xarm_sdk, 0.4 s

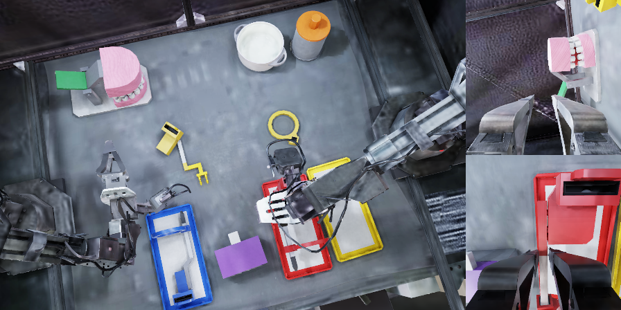R -112 -96 74, 0 16 -99, -3 -99 -16, 8. L 95 221 147, 99 -9 -5, -3 19 -98, 21. Camera -159 20 887, 24 -5 -97, -23 -97 -1
right.set_servo_cartesian([-111.9, -96.3, 74.4, -171.0, 0.0, -1.9])
right.set_gripper_position(116)
left.set_servo_cartesian([95.1, 221.1, 147.3, -92.8, 10.7, -95.6])
left.set_gripper_position(280)

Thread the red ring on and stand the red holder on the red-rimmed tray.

right.set_servo_cartesian([-115.8, -100.9, 50.9, -173.1, -0.9, -1.7])
right.set_gripper_position(0)
left.set_servo_cartesian([95.1, 220.9, 147.3, -92.8, 10.7, -95.6])
left.set_gripper_position(289)
